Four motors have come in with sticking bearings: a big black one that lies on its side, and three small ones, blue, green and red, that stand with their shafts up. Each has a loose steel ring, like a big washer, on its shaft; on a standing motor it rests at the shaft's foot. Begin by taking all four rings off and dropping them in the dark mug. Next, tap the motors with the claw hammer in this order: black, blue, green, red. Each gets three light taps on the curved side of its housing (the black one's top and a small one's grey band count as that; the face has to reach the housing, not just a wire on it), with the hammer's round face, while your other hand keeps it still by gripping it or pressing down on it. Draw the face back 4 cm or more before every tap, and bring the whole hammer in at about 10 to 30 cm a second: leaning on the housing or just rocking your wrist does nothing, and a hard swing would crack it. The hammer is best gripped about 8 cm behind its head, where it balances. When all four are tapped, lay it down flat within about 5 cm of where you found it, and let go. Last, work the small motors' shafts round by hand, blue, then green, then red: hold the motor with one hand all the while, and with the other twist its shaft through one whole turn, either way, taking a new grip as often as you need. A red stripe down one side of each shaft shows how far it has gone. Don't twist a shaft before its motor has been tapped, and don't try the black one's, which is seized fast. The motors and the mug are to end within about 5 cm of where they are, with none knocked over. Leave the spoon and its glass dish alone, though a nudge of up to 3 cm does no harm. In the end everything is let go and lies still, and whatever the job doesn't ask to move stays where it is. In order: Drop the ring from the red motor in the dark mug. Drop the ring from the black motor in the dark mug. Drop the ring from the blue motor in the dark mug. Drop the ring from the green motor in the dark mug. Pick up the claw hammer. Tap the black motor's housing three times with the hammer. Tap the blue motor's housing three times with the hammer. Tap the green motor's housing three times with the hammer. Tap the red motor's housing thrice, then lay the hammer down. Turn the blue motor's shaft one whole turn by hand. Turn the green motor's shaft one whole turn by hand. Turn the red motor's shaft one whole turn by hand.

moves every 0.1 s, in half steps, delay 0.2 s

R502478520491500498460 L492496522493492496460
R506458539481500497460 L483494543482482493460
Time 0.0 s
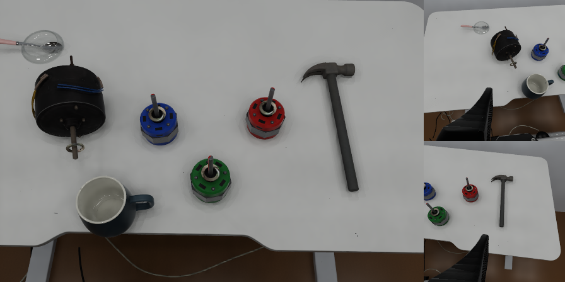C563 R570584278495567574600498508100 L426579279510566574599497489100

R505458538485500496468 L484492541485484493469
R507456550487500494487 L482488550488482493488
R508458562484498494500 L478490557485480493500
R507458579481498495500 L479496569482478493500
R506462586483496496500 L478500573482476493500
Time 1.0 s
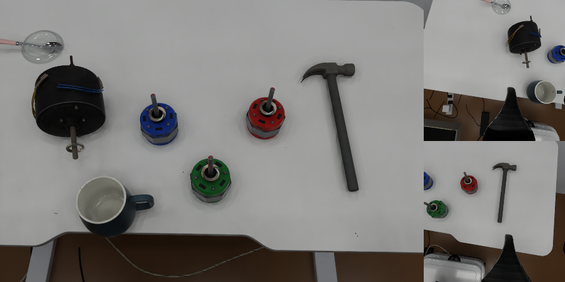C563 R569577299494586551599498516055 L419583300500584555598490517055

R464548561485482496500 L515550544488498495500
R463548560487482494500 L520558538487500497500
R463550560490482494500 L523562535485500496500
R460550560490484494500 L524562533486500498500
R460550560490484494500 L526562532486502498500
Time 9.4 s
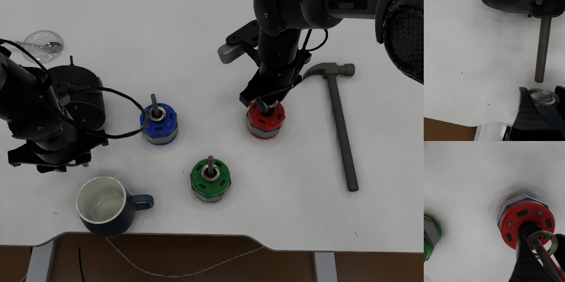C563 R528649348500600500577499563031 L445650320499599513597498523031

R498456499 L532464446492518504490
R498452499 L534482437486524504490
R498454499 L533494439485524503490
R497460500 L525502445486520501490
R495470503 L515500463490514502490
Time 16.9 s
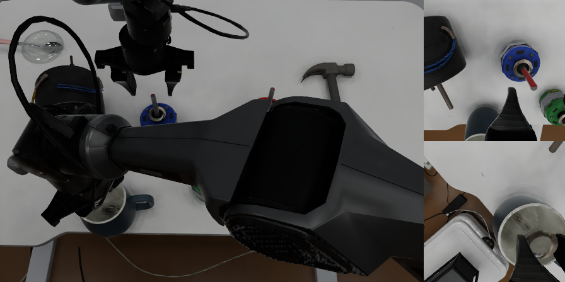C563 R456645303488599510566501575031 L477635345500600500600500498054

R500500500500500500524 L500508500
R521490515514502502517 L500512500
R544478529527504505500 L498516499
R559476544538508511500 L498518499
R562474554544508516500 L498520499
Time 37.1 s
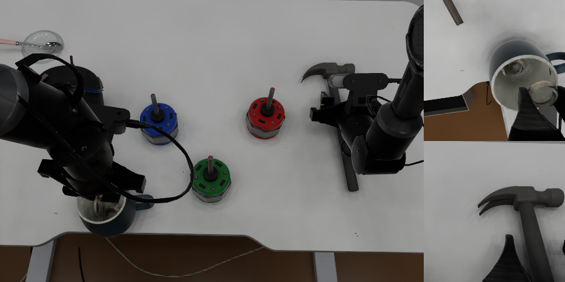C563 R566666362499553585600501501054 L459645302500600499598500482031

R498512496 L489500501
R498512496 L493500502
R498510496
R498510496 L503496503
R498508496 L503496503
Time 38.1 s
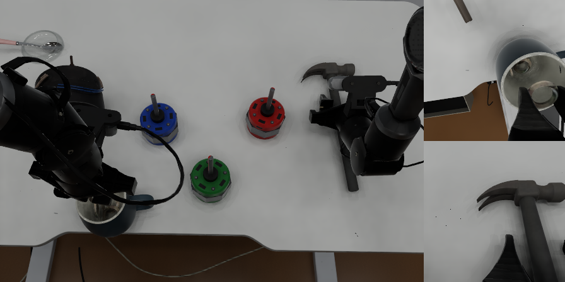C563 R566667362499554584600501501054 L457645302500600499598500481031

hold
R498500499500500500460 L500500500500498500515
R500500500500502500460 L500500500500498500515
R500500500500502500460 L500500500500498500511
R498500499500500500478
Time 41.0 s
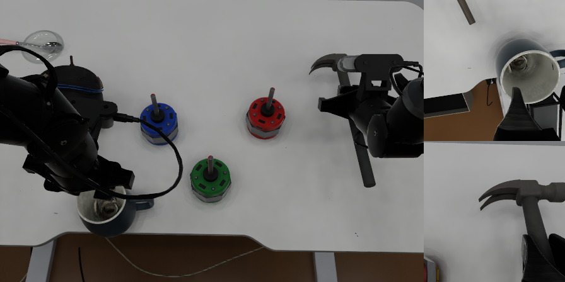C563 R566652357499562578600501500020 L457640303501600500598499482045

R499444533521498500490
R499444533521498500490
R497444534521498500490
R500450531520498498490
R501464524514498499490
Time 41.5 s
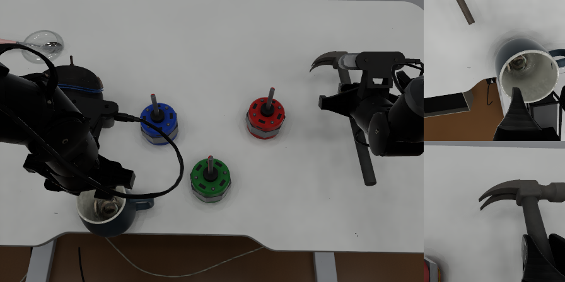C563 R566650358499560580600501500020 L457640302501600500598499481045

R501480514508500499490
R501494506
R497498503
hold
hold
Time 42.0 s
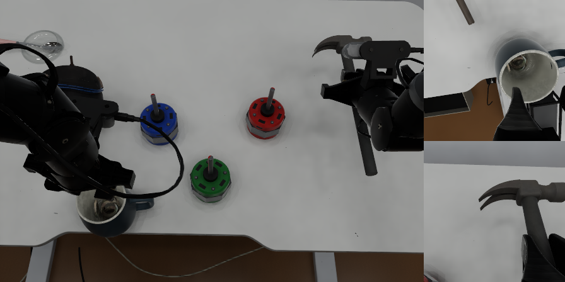C563 R566645361499555583600500501020 L457640303501600500598499481045

R471488497498498512490 L495498509502500501460
R444476495496496523490 L492496519502500501460
R425468490493496533490 L488494529502500501470
R410468482490492536490 L485492537500500503490
R408472475488492537490 L483494536
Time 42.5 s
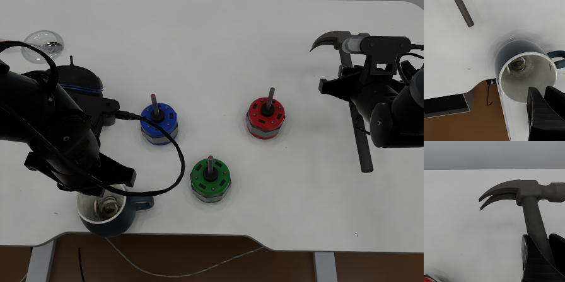C563 R561641362495554584600509500020 L457639305501600501598499481000

R412476474488494537490 L483496530
R415476473486496535490 L481500529
R417474475486496535490 L480500527
R416474476486496535490 L480500530
R416474476486496535490 L481500529
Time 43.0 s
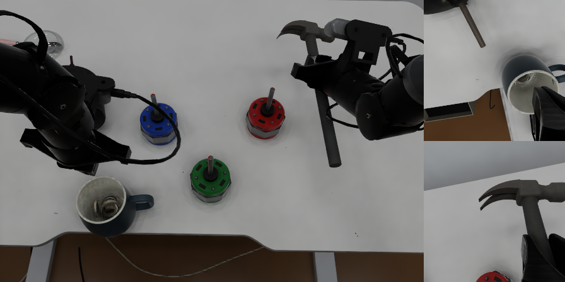C563 R543634360479554581594534502020 L455637312500600502598500480000

R413480477486496535490 L481502529
R410482477488496537490 L481502526
R407486480488496537490 L480502527
R406486481488496537490 L480500530
R406488481488496537490 L480500530
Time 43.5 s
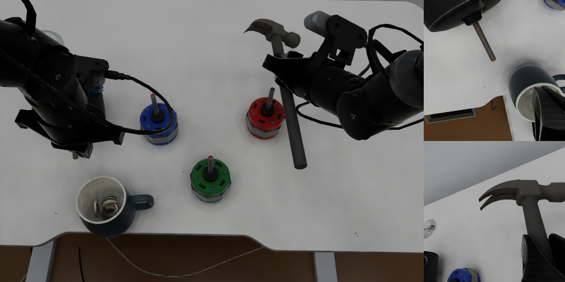C563 R527630355465554577583556499020 L453635319500600502598500480000

R406492481486496538490 L483500527
R406496479486496538490 L483502527
R406498479486496538490 L481502529496500502500
R406496479486496538490 L480502530
R405494480485496540490 L480500530
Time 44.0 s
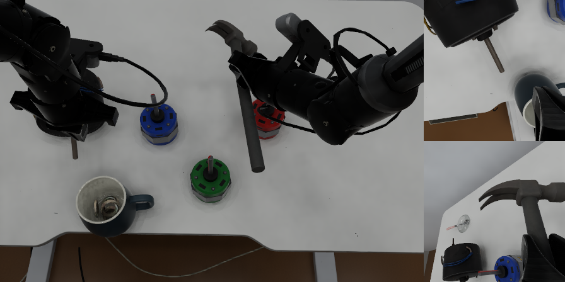C563 R509628351451549572567574495020 L450634325500600501598500480000

R405492480485496540490 L481502526
R405492480485494540490 L482502524
R404492477484494541490 L482504524
R404492477484494541490 L482502524494500501500
R406492476481494541490 L481502526
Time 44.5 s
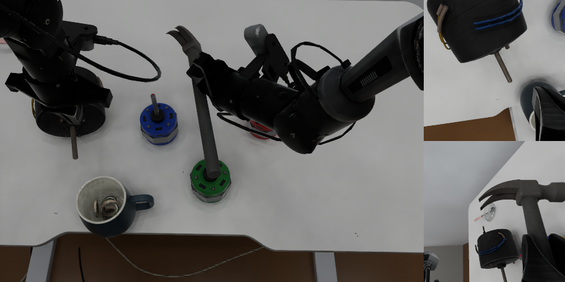C563 R491627348439542567546588487020 L448633332500600501598500479000

R404492474481494541490 L480502527
R408498467479494540490 L476500538
R413504461479494537490 L474498546497500497500
R428508445478492526490 L470494558
R443512431477492515490 L466494565497502497500
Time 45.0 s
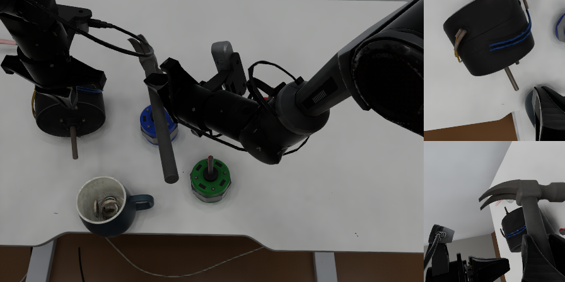C563 R474629342428533560523594476020 L445631339501600500598499479000

R449498426484488500490 L465494570
R454488425492484488490 L466496568497504497500
R450474435501482483490 L471502559497506500500
R443458450510482485490 L475506552499506502500
R435448469517482489490 L479510537502506504500
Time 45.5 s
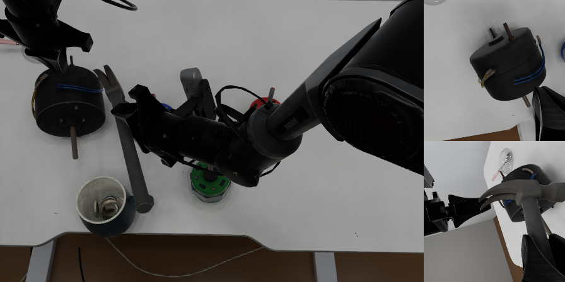C563 R463629328422539550527592470020 L440628354503600500597497476000

R426438482522484492490 L483512530502506504500
R420436496522484495490 L486512517501504506500
R418436502523486498490 L485512511
R415442508523486498490 L486510504
R414450509523486498490 L487510503
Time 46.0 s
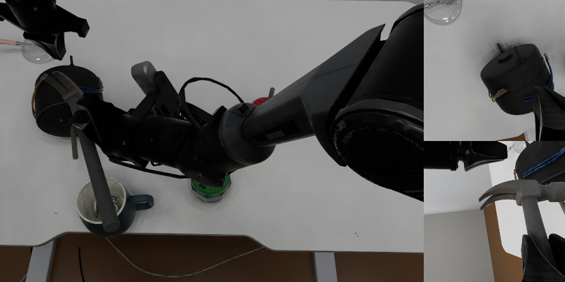C563 R450620324419539545536592486020 L438629360502600501596499473000

R441470505514490499490 L489510501
R446480502513492497490 L489508501
R448482503511492496490 L490508499
R444480505513492497490 L494504501
R457476501510492501490 L497502500
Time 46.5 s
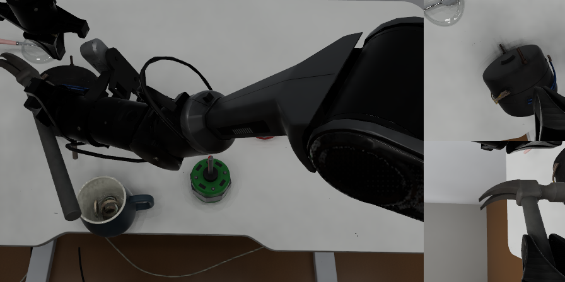C563 R438616326417535543539592498020 L438630360500600501596500472000

R462474499510492501490
R463474500509494502490
R463474500509494502490
R466474500509496502490
R470474498509496502490
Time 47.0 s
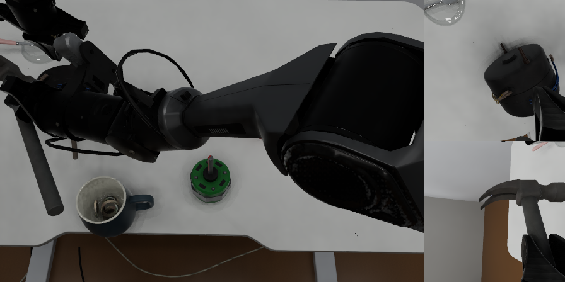C563 R431615328416534542540592504020 L437630360500600500596500472000

R470474498507496501490
R472474500506496502490
R472472500506496502490
R477474499505496504490
R481474497505496504490
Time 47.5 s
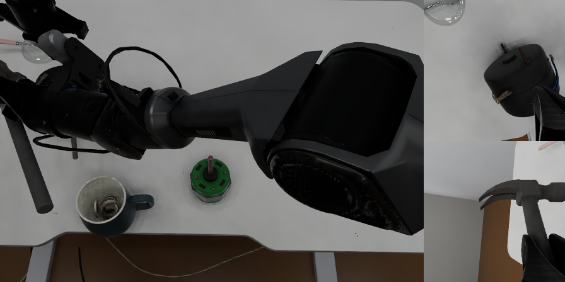C563 R428614328416534542541591508020 L437630360500600500596500472000

R485476496
R487476497
R487476497
R487476497
R490478497
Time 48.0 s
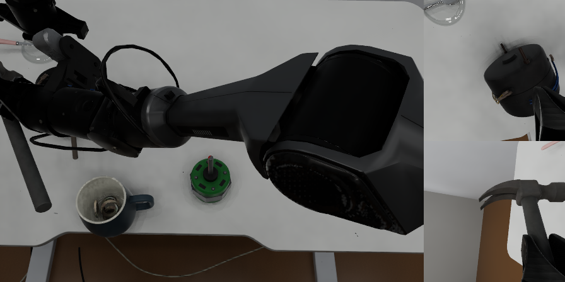C563 R427614328416534541541591509020 L437630360500600500596500472000

R493484496
R497490497
R498492499
R499492502
R500494503
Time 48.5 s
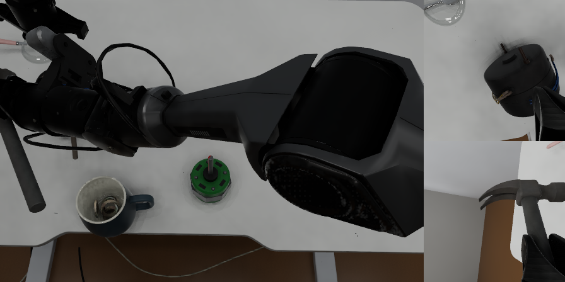C563 R425612328415532541540591510020 L437630360500600500596500472000

R503498503 L499518502
R503504503 L499538502
R506510502 L499554502
R507514504 L499558504
R510518503 L499546504
R512524505 L499532507
R524552509 L499526507
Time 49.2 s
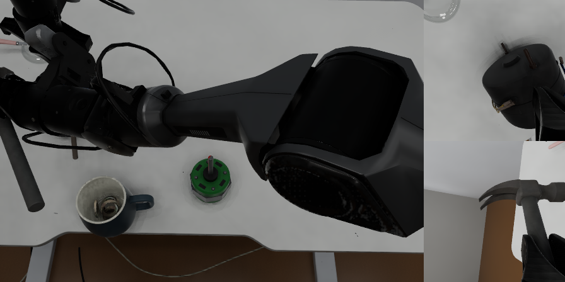C563 R425611328414531541539592511020 L437639359500600498596500472000

R534578513 L501528508
R542600512 L501528508
R547612513498500493490 L501526508
R548612514498500493490 L501526508
R547606513 L501526508
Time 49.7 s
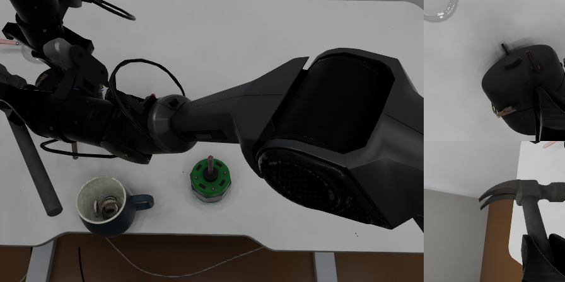C563 R430622329414531541538592510020 L437640359500600499596500472000

R522544505 L501526508
R501494498 L499526507
R491468492497502495490 L499526507
R481446492497502495490 L499526507
R471426488 L499526507
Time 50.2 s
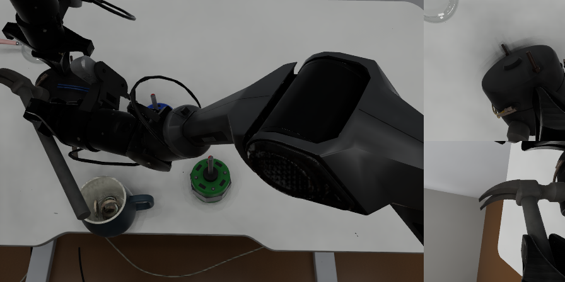C563 R433627330414532540539591511020 L437640359500600499596500472000

R463416488 L501526506
R471434491 L501526506
R483458496 L501526506
R500496500 L501526506
R512526505494504498490 L501526506
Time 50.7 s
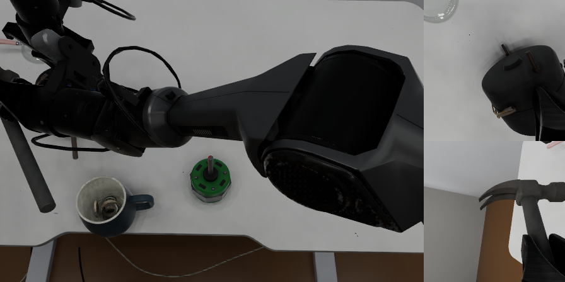C563 R425612328414531540538591513020 L437640359500600499596500472000

R524556509494504498490 L501526506
R535582511495504496490 L501526506
R542602515 L501526506
R547612516 L501526506
R550612518 L501526506
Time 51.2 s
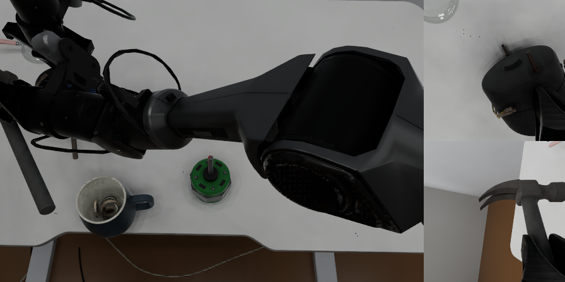C563 R428617328413531539538592512020 L437640359500600499596500472000

R548604517 L501526506
R524544509 L501526506
R502494501 L501526506
R490468494497502495490 L501526506
R481444495 L499526504
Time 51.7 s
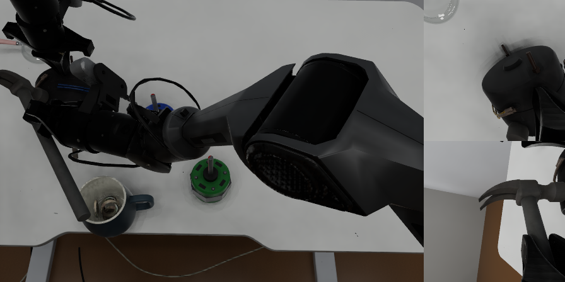C563 R433628330414531540538592512020 L437640359500600499596500472000

R469426490 L501526506
R465416489 L499526504
R474434491 L499526504
R484458494 L501526506
R500496500 L499526504
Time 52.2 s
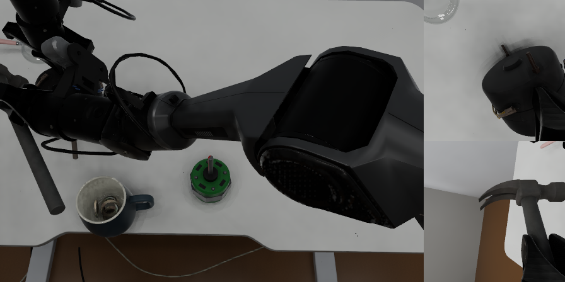C563 R426614328414532540539591513020 L437640359500600499596500472000

R510524506494504498490 L501526506
R524556509494504498490 L501526506
R535582514494504498490 L499526504
R542604515495504496490 L499526504
R547614516495504496490 L501526506
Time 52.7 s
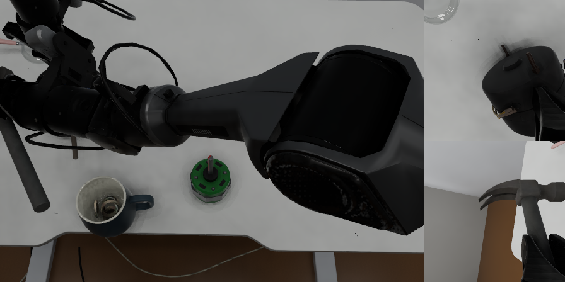C563 R426614327413530540538592513020 L437640359500600499596500472000

R550612518 L499526504
R548604517 L499526504
R524542509 L501526506
R503492500 L499526504
R494472495497502495490 L499526504
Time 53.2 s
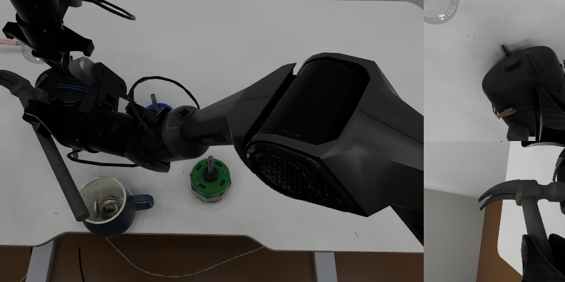C563 R432629330413530540537592512020 L437640360500600499596500472000

R488460495497502495490 L499526504
R482454493 L499526504
R485468496 L499526504
R490476497 L499526504
R494484498 L499526504
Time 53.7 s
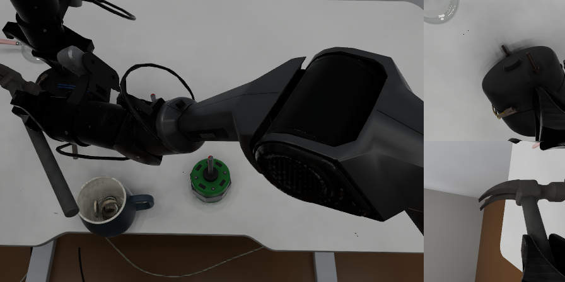C563 R430621329414532540539591512020 L437640360500600499596500472000

R496486499 L499526504
R494486498 L499526504
R493484499 L499526504
R493484499 L499526504
R494484498 L499526504
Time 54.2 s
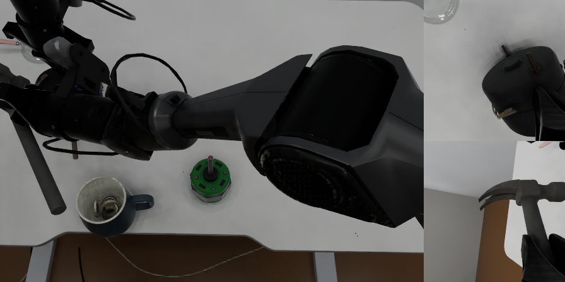C563 R428617329414533540540591511020 L437640360500600499596500472000

R496486499 L500526503
R497490500 L499526504
R499496502 L500526503
L499526504
L499526504
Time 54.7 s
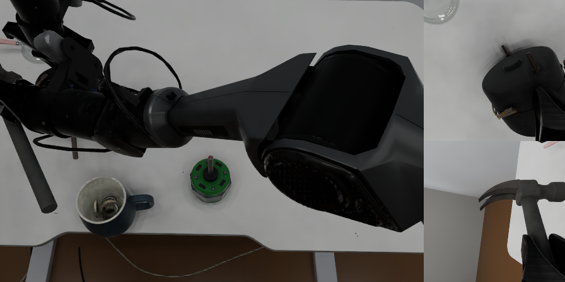C563 R427615328414533540540591511020 L437640360500600499596500472000

L499526504
L500526503
L499526504
L499526504
L499526504
R514500499492506494490 L500496503503500500540
R528500497486510488490 L500466503503500500540
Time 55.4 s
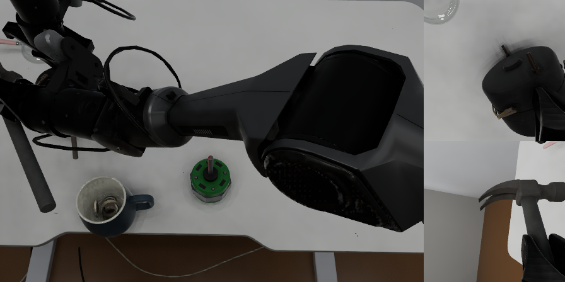C563 R427615328415533540540591510020 L437640360500600499596500472000

R542500496480514483490 L499440502501500498540
R534506497486510486490 L499444502501500498540
R547512503479514482490 L505432519501498498540
R562516507472520477490 L512428536501496498540
R577522517465524473490 L517420551505492494524
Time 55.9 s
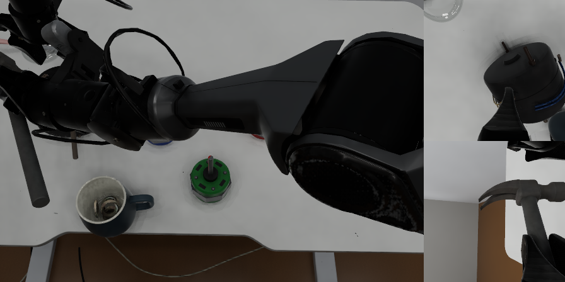C563 R432612329420542543546589498020 L436633360500600499596500473077

R585526529462528474490 L517424551505490491509
R583538538461526475490 L512436536512482479500
R582548548458528478490 L502442523519478471500
R574556552454526483490 L495456503527476468500
R567560554453526487490 L492460494537478468500
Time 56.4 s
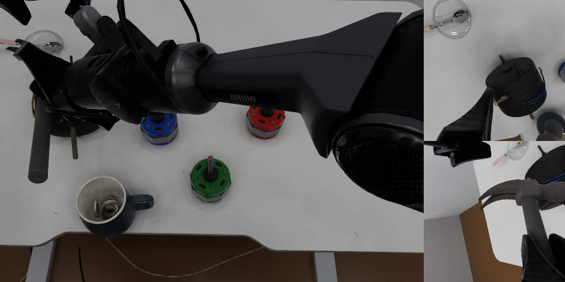C563 R446614333436564543555577468020 L438619368507600504598494480099

R560564556455522491490 L494488476542486478500
R560570553455522494490 L497510466543492489500
R562568554457520498490 L509526458544494500500
R562564554459520502490 L522530455542496506500
R562556560461520506490 L537526458542500506500
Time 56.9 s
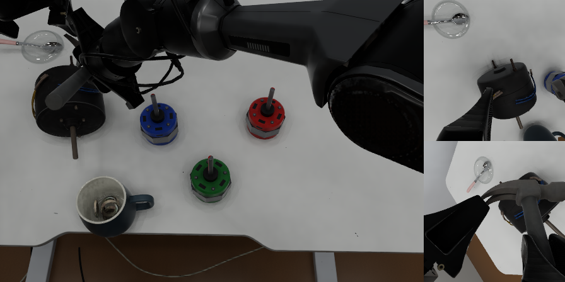C563 R456621346444575536547564439020 L436620360518595527598485488100

R561550559463520510490 L548522462541502503500
R557552553461520512490 L557518467538506501500
R555554546459520515490 L563516469537508500500
R553558539455520517490 L569514474533512499500
R551560532451520519490 L573514478531516497500
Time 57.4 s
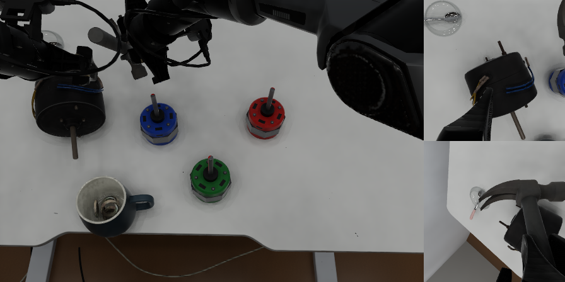C563 R467626362442575532528554421020 L445629348515587546598493482100

R549562525448520522490 L576522480528520497500
R547560521447520523490 L576530480524520499500
R546558517447520526490 L574538481523520498500
R542556515448520527490 L571542484523518498500
R528542497459512521490 L546526492515512497500
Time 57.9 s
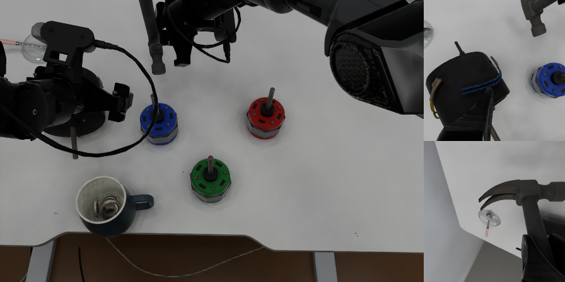C563 R477635375437573526505537407020 L459635342523579557595496468100

R524538494461510519490 L539524494514510496500
R522534492462508520490 L535526495514508496500
R517532489461508522490 L538532492513510497500
R509528476467502517490 L529520493510506498500
R511528478470500514490 L524514496508506496500
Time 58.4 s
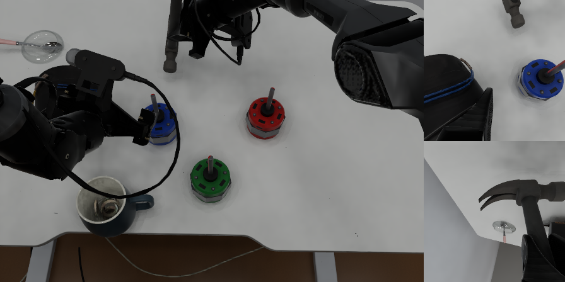C563 R484640382432569524487522403020 L467643340527574561592499460100

R511526478472500515490 L523512498509504495500
R511522478472500515490 L521512500509504495500
R509522476473500514490 L521508500508504496500
R508520475474500515490 L521506500508504496500
R506520474474498515490 L520506501507504495500
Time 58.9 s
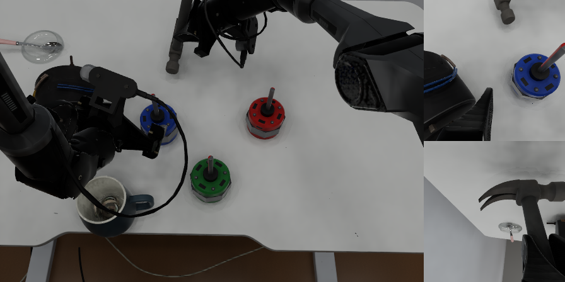C563 R487643385429567524481514403020 L470648338529573562590500457100

R505518473474498515490 L522504502507504495500
R505518473476498514490 L520504504508504494500
R502516470477496512490 L519498505508504496500
R499512467479494509490 L516494506507502495500
R495510465479492509490 L513490506505500497500
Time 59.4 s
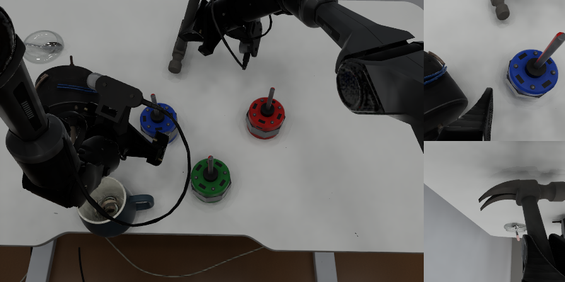C563 R489645387428565525475509404020 L471651337531572562589500455100

R495510462482490509490 L512490507505500497500
R495510462482490509490 L510492506505500497500
R497512463482490506490 L509492508505500497500
R497512466485492506490 L506494505
R497512472488492505490 L503496505
